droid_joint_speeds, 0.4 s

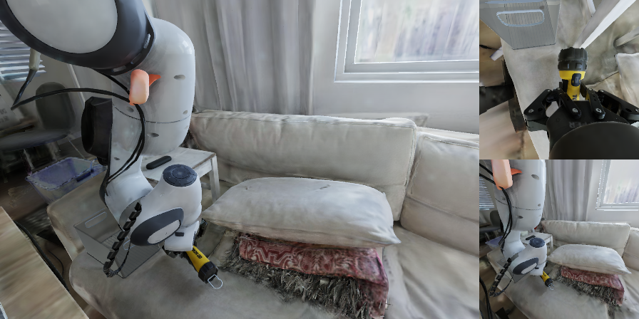R joints -35 76 17 -119 -22 192 88, 444 8 94, 14 34 -93, 98 -16 9, 45. Camera 137 -480 655, 69 57 -45, 60 -80 -8

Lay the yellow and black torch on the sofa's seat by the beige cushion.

[0.01, 0.21, -0.01, 0.23, -0.02, -0.01, -0.04, 0.94]
